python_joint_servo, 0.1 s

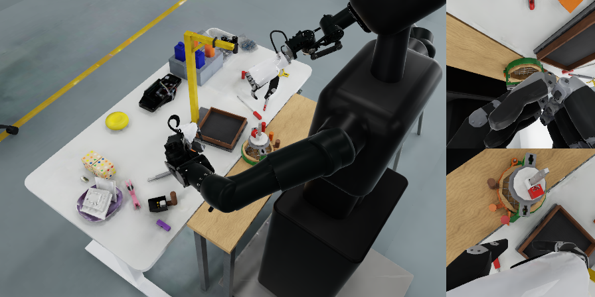R joints 82 -37 -20 88 -96 -14 12, 381 -77 194, -17 30 -94, 52 84 17, 29, tips -15 119 192, -16 175 200, -26 128 150, -48 134 143, -69 139 137. L joints -51 44 -18 -66 97 -5 -31, 421 196 158, -35 -62 -70, 80 -59 11, 20, tips 57 135 191, 60 178 200, 60 135 146, 80 139 136, 101 145 128. Camera -145 775 1143, 40 -48 -78, -77 -64 0
right.servo_j([1.429, -0.650, -0.350, 1.530, -1.677, -0.246, 0.208])
right.gripper.move(0.029)
right.move_thumb(-0.015, 0.119, 0.192)
right.move_index(-0.016, 0.175, 0.200)
right.move_middle(-0.026, 0.128, 0.150)
right.move_ring(-0.048, 0.134, 0.143)
right.move_little(-0.069, 0.139, 0.137)
left.servo_j([-0.887, 0.768, -0.306, -1.154, 1.695, -0.091, -0.543])
left.gripper.move(0.020)
left.move_thumb(0.057, 0.135, 0.191)
left.move_index(0.060, 0.178, 0.200)
left.move_middle(0.060, 0.135, 0.146)
left.move_ring(0.080, 0.139, 0.136)
left.move_little(0.101, 0.145, 0.128)

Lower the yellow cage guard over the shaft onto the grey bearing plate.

right.servo_j([1.404, -0.704, -0.349, 1.567, -1.652, -0.265, 0.157])
right.gripper.move(0.035)
right.move_thumb(-0.015, 0.120, 0.192)
left.gripper.move(0.024)
left.move_index(0.060, 0.177, 0.200)
